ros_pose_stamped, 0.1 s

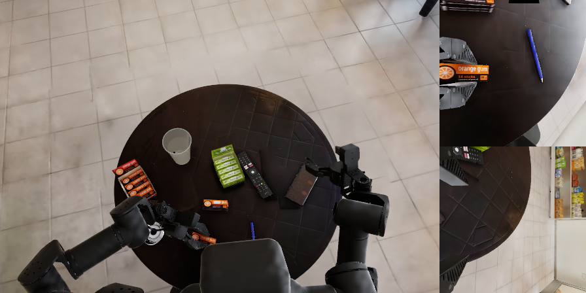R 479 -348 175, 78 20 -59, 24 -97 -2, 108. L 246 90 28, -23 -53 -82, -92 38 1, 31. Camera 32 24 1210, 44 -2 -90, -9 -100 -2
right_pose: {position: {x: 0.4795, y: -0.3476, z: 0.1748}, orientation: {x: -0.885, y: -0.103, z: -0.451, w: 0.061}}
right_gripper: {position: 0.1078}
left_pose: {position: {x: 0.2456, y: 0.0903, z: 0.0283}, orientation: {x: 0.531, y: -0.792, z: 0.164, w: 0.253}}
left_gripper: {position: 0.0309}

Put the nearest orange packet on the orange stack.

left_pose: {position: {x: 0.2507, y: 0.0862, z: 0.0626}, orientation: {x: 0.529, y: -0.793, z: 0.169, w: 0.252}}
left_gripper: {position: 0.0000}
